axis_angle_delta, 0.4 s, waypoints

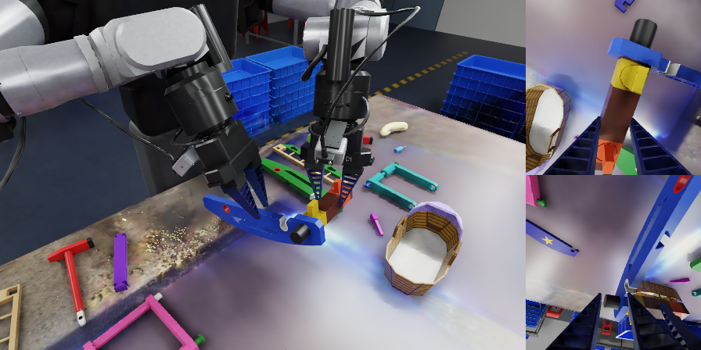R 414 -73 183, 41 13 -90, -49 86 -11, 35. L 462 56 156, 25 -27 -93, -86 -50 -8, 37. Camera 720 -321 550, -61 51 -60, 64 77 0

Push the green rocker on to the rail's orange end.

right position: 0.9 0.3 -4.2; rotation: 0.89 0.45 0.05 11.2; gripper: 3.4
left gripper: 0.0
